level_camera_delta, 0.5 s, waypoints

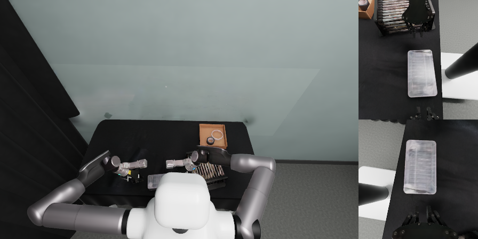R -11 1132 456, -51 86 -5, -10 0 100, 16. L -231 1130 436, 55 83 5, 9 0 -100, 16. Camera 1234, 0 78 63, 100 -1 0

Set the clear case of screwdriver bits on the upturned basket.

R498519500500500500499 L502520498500500500499
